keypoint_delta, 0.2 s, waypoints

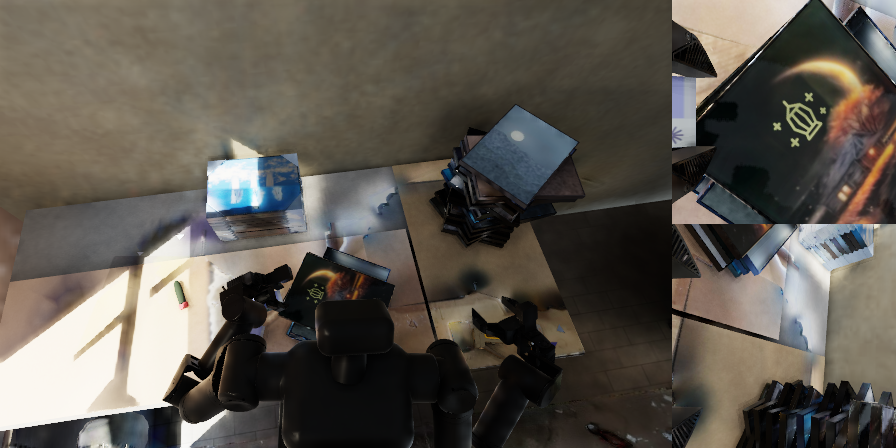R 490 1232 359, -29 59 75, 94 2 35, 103. L -168 1364 414, 36 93 12, 32 0 -95, 63. Camera 1538, 1 89 46, 100 -1 0

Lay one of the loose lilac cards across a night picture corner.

L508498514497501504506500496
